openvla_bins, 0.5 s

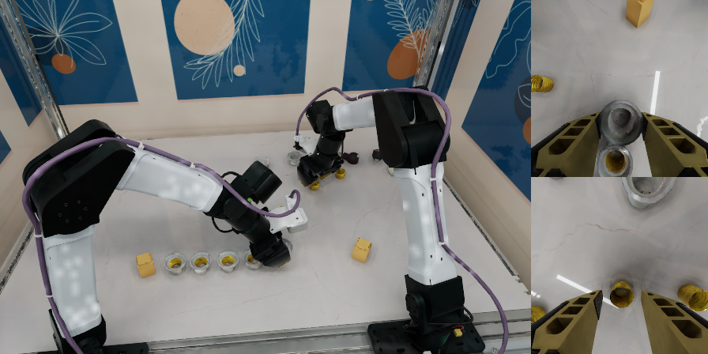R 136 8 1006, -14 59 79, 83 -36 42, 47. L 32 160 796, 51 55 66, 26 63 -73, 48. Camera 676, 0 -77 -64

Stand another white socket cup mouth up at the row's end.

128 129 129 126 128 128 132 127 133 131 126 126 130 118
